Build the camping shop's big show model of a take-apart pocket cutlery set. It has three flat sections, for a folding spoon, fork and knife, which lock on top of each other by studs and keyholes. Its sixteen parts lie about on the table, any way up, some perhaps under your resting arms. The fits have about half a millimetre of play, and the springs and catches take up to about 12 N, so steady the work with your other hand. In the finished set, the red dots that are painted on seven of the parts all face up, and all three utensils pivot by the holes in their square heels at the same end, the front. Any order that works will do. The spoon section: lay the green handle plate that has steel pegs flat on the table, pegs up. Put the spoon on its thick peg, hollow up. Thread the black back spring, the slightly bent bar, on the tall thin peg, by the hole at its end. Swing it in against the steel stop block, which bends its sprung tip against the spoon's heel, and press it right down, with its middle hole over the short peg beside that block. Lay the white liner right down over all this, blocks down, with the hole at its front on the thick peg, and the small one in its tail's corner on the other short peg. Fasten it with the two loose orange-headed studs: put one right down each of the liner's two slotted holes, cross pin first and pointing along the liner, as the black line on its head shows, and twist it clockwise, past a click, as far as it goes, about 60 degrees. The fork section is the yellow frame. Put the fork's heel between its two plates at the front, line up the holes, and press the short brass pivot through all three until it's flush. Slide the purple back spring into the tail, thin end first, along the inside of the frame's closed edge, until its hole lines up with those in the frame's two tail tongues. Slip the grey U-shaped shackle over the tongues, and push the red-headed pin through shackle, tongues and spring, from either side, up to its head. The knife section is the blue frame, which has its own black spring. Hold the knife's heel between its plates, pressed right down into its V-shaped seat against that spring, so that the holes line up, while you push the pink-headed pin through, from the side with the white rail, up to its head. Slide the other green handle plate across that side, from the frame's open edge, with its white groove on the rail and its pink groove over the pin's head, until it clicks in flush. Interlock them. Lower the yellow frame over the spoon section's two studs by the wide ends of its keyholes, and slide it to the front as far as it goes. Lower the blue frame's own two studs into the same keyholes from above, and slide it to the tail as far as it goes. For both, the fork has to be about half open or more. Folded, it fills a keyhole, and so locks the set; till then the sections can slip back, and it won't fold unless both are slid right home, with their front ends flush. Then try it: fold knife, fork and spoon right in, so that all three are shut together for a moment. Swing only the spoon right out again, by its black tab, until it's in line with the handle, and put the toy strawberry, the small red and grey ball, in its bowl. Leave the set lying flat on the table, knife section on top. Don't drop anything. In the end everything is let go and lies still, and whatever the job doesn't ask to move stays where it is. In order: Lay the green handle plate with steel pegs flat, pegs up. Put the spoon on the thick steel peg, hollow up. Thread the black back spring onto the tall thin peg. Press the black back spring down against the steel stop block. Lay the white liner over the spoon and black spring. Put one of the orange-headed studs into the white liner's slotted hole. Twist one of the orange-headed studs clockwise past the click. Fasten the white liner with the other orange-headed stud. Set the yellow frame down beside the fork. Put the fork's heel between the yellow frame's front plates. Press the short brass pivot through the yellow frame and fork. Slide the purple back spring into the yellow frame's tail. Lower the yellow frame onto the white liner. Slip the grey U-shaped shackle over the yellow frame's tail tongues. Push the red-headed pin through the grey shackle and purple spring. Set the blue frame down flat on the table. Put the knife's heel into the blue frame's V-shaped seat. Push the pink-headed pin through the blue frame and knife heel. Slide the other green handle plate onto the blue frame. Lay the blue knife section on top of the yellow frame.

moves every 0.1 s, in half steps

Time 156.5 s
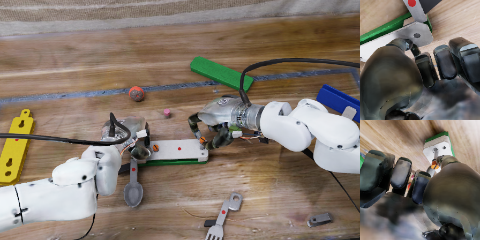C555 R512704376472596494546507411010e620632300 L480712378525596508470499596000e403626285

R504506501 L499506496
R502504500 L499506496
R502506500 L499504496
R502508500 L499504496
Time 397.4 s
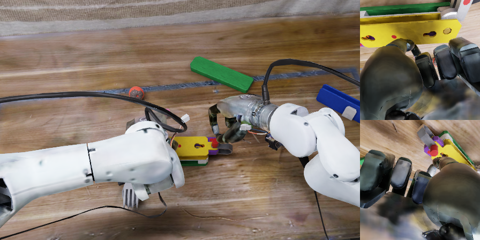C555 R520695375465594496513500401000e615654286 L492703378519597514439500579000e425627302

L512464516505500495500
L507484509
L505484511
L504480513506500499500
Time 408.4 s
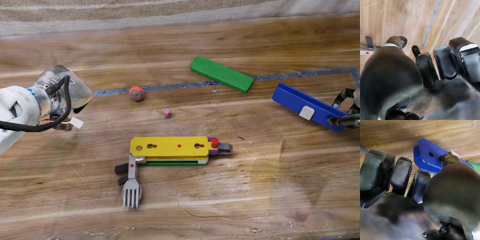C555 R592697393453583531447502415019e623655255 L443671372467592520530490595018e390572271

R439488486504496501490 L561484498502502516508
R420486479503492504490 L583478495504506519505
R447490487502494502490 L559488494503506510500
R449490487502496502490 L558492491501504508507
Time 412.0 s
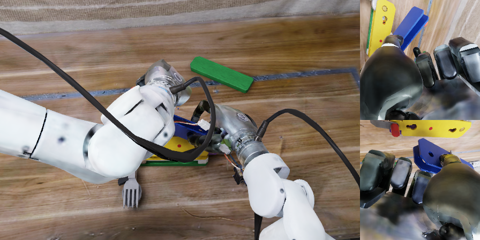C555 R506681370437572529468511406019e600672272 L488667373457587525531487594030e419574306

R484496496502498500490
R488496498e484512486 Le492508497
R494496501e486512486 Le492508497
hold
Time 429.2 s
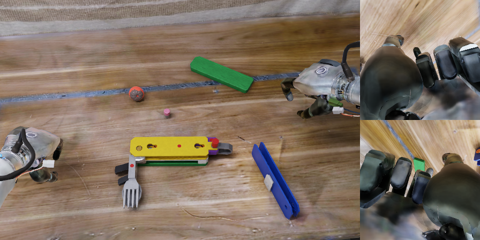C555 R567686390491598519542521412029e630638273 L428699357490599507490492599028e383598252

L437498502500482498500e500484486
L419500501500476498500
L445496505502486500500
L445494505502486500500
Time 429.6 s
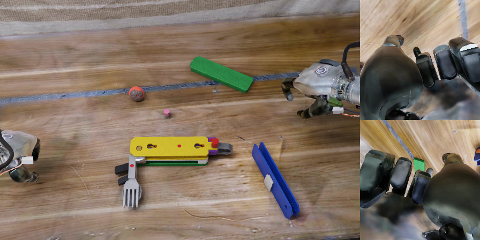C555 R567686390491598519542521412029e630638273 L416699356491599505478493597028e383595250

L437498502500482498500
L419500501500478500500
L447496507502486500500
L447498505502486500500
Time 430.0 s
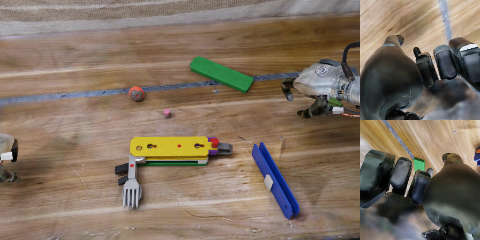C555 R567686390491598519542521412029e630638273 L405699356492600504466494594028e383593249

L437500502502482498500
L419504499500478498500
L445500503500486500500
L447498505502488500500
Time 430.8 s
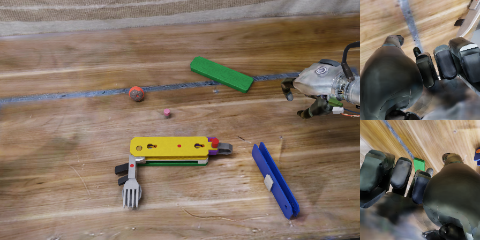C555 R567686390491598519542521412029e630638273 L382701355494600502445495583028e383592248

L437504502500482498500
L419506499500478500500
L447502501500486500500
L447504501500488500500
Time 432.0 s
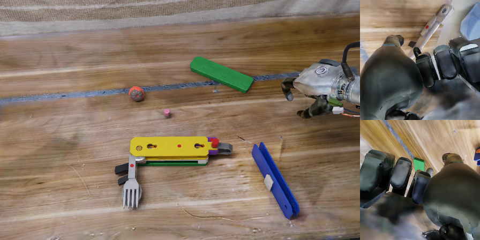C555 R567686390491598519542521412029e630638273 L348705354498600499420499559028e384591256

L463506503500490498500e505492527
L459504503500490502500e504492529
L466502502499494504500
L473500503500496502500
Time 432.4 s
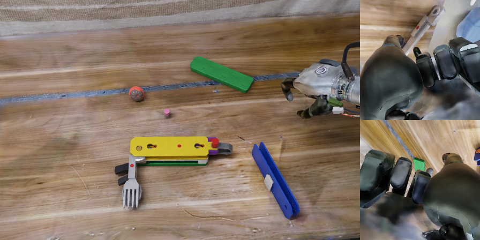C555 R567686390491598519542521412029e630638273 L342706354499600499416500554028e384591260

L480502501500496500500
L482502502500496500500
L484502502500496500500
L484502500
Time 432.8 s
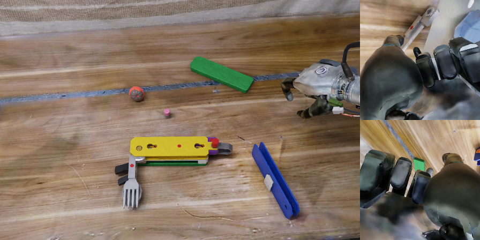C555 R567686390491598519542521412029e630638273 L339706354499600499414500552028e385591261

L484502502500496500500
L490502503e504494515
L496500503e502494512
L498498502
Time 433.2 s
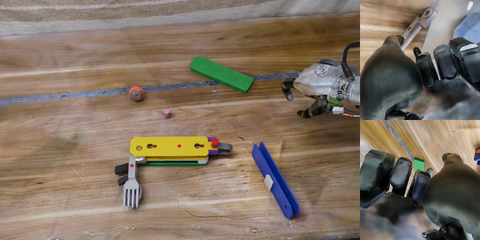C555 R567686390491598519542521412029e630638273 L338707354500600499413501550028e385591263

L496496503
L497496504
L497496504
L497498504
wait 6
L497516504
L497534506
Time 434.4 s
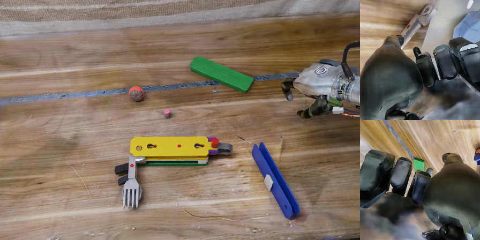C555 R567686390491598519542521412029e630638273 L337707355499600500414500550028e385591264

L498548502
L498552500
L500534500
L500524498
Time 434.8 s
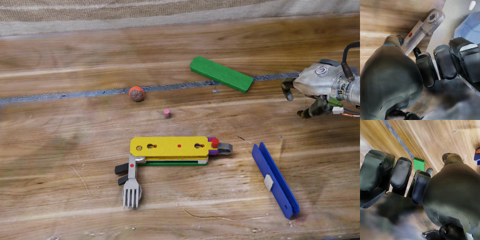C555 R567686390491598519542521412029e630638273 L336715355499600499414500550028e387596269

L500520500
L500514498500500500474
L500506498500502500474
L500500500500500500492
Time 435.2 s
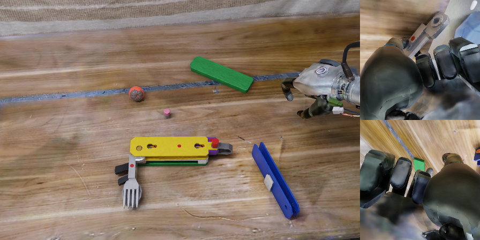C555 R567686390491598519542521412029e630638273 L337717355499600499414500551011e387597270

L498500498500500500492
L498500498500500500492
L500472498
L498444498
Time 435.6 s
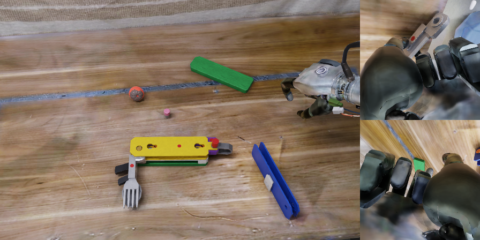C555 R567686390491598519542521412029e630638273 L337715355499600498414500552011e387596269

L498452502
L499476508
L502496500
hold
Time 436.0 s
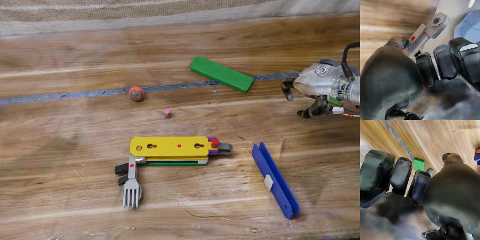C555 R567686390491598519542521412029e630638272 L336710355499600500414499551011e386593266

hold
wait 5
R480492495505490505500 L528494502497498490492
R461486491511482510500 L558486504495496477492
R461486489511482510500 L565480511495496475492
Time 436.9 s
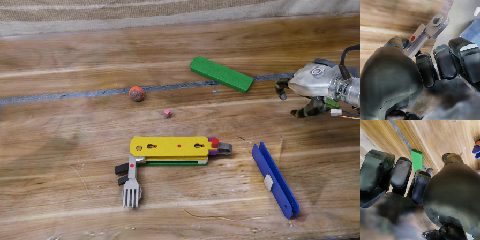C555 R562684389485596523548527417029e630638272 L344710355509600496414510549011e386591265

R461486489511482510500 L563476514497496475492
R459482491513480512500 L567476513497496473492
R461486491513480512500 L565476513497496475492
R461488491511480510495 L565474515497496475492
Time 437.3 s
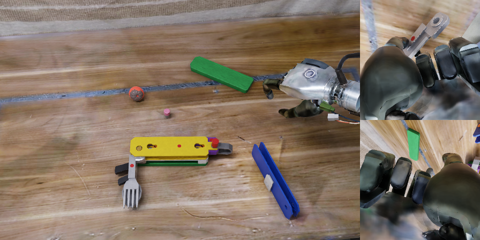C555 R553680387474592528557538427029e630640272 L357706356527596493415527546011e385589264

R455486488511480510495 L569476513495496473492
R457486488511480510500 L563478512497496475492
R457488488511480511500 L563478514497496477492
R457486490513480512500 L567476513495496475492e506482517
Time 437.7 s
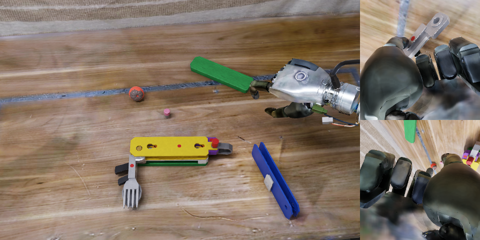C555 R546677385465588531563547438027e628641274 L368704356542590491419541542011e385587264

R459486491511480511500 L565478513495498475492e506482519
R457486488511480510500 L561478512495498477492
R455486490511480510500 L561480508495496475492
R457486488511480511500 L561480510495498477492
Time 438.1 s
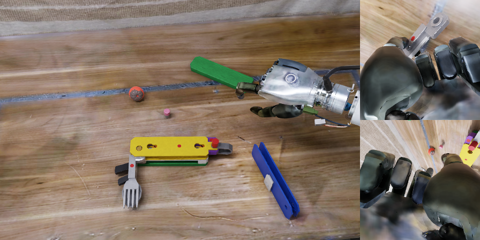C555 R536674382452582533567558453027e625644279 L383699358560579489429559537011e387585267

R457486490511480511495 L561480512495498477492
R455486490511480511495 L565482511495496475492
R457486490511480510500 L561486508495496477492
R457486490511480510500 L562486506495496475492
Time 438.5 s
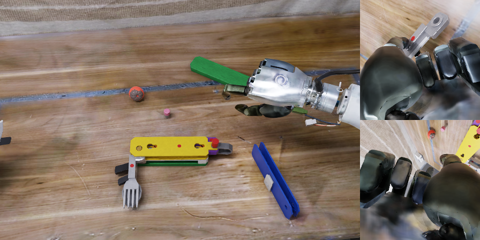C555 R528671380443576532568565466021e622647284 L394696359571569488437570534011e387584269

R453484490513478512500 L568484507493496473492
R457484490511480511500 L562486506495496477492
R457484490511482511500 L561486508495498477492
R455484492511480511500 L568486507493498473492
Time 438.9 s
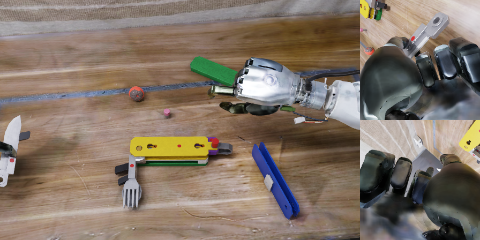C555 R518667378432567529566574484021e616649291 L409692360584552488452583528011e388585272

R455486488509480509500 L564486506495498475492
R457484492511480510500 L564488506495496477492
R455482490513478512500 L570486505493496475492
R457486490511480511500 L568488505493498475492
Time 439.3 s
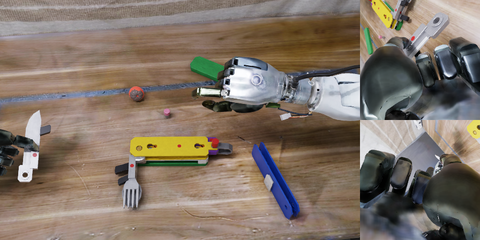C555 R509663376423559524561579500021e610650299 L422689361593536489467592524011e389587274

R458500496507488507500 L566488505493498475492
R457512502504492503500 L566488505493496475492
R462516501502494502500 L564488504495496477492
R479508503 L566488505495498475492
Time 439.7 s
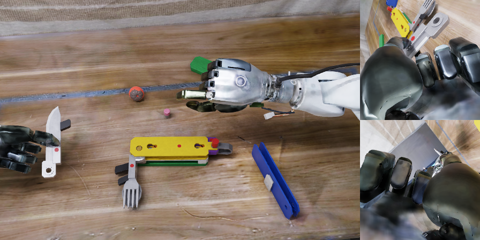C555 R502665376420556521559581506021e605651303 L433686363597521491481596520011e390589277

R494504501 L572486503493498473492
L566490505493498475492
L566490503493496475492
L570488503493496475492
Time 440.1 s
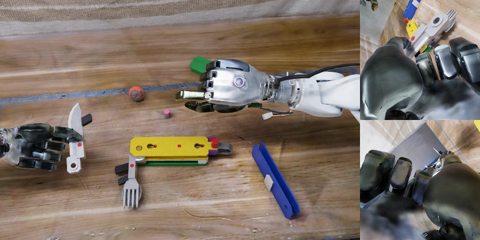C555 R502665376420556521559581506021e604651303 L448682364600501493500599515011e392593280

L568488501495498475492
L570488503495498475492e507532509
L574488504493496473492
L570488503493496473492
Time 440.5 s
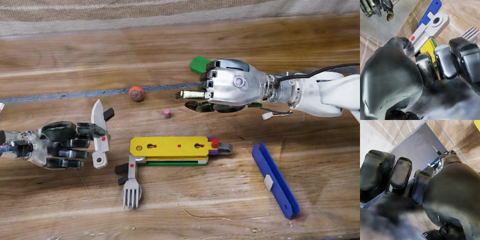C555 R502665376420556521559581506021e604651303 L461679365598483497518598511011e393598282

L570490501493498475492
L574488502493498473492
L573486500495498475492
L573490500493498475492
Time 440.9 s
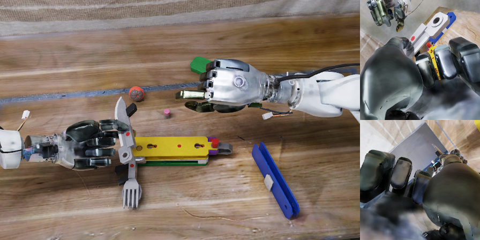C555 R501665376420556521559581506021e604651303 L474675366594466500534594508011e395603285

L570488501493496473492
L566490501495498475492
L543496498496500485492
L536496499498500488492
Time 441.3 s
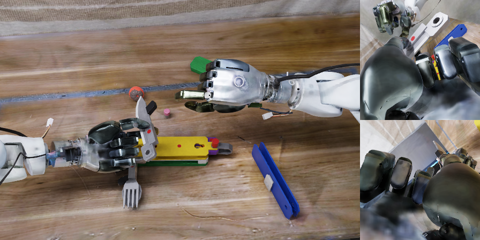C555 R501665376420556521559581506021e604651303 L484673366588453503547588506011e398608288

L534492502498498488492e506526501
L534494500498498488492e508526501
L528496500497498490492
L524498499497498492492
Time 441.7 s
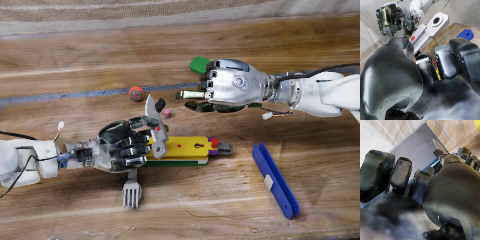C555 R501665376420556521559581506021e604651303 L489672367585447505553585505011e400612288

L522496499499500492492
Re492508499 L520496501499500494492
Re492508499 L518496502499500494492
L516496502499498494492
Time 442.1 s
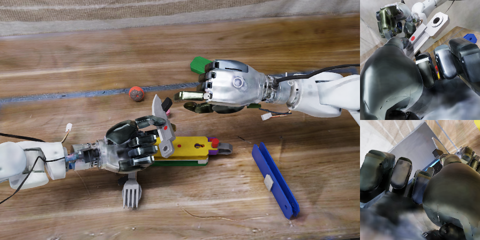C555 R501665376420556521558581506021e603652303 L493671367582444506556583505011e401613289

R504498503 L514498502
L510500499
L506500501
hold
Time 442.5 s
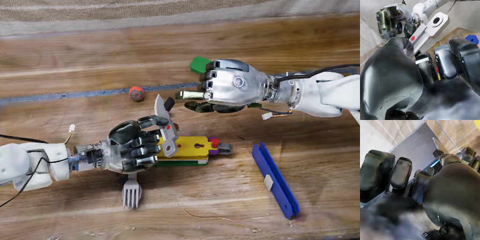C555 R501665376420556521559581506021e603652303 L494671367582443506557582505011e401614289

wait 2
R488508502
R479516505
R481514506
R485512504500500498500
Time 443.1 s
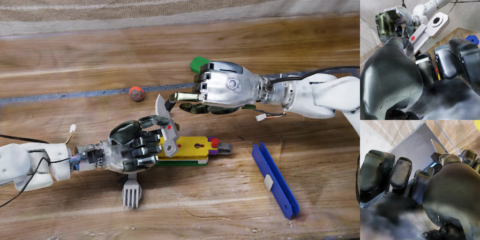C555 R498667377420557521559581506021e601653304 L494671367582442506557582505011e401614289

R483510504
R483512504
R485512504
R492508503
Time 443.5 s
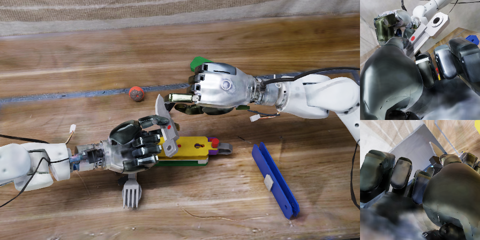C555 R496669378421557521559580506021e599653305 L494671367582442506557582505011e401614289

R490506503
R490508503
R488508502
R494506501500500500479
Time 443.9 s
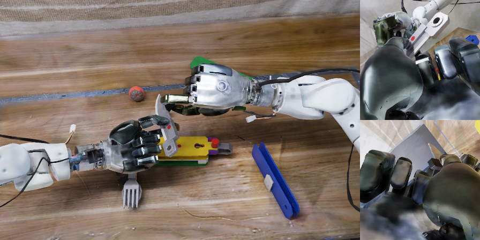C555 R494670378421557521559580506015e598654305 L494671367582442506557582505011e401614289

R496502501500500500479
R498500502500500500493
R500502502500500500494
R500502500500500498494
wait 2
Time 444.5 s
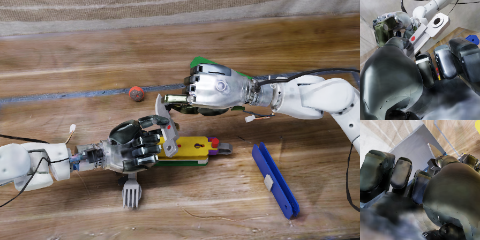C555 R494670378421557521559580506009e598654305 L494671367582443506557582505010e401614289

hold
hold
L500500498500500498517
L500500498500500498517
L500500500500500500512
